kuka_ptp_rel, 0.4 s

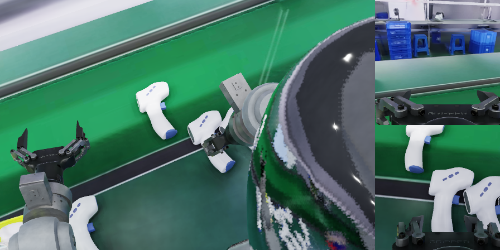R joints -19 43 -42 120 121 -34 75, 430 -119 74, 40 9 -91, 21 -98 0, 62. L joints 85 -78 -33 -117 -12 25 4, 543 206 152, 96 -16 -24, -16 -99 2, 102. Camera -45 121 971, 51 -18 -84, -33 -94 0

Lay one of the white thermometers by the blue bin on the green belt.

R: PTP_REL {A1 -0.35, A2 1.18, A3 -5.08, A4 -5.59, A5 -6.86, A6 2.07, A7 -7.47}
R: GRIP(62.2)
L: PTP_REL {A1 -0.07, A2 3.29, A3 1.98, A4 -0.11, A5 -3.37, A6 -0.49, A7 -3.45}
L: GRIP(97.7)
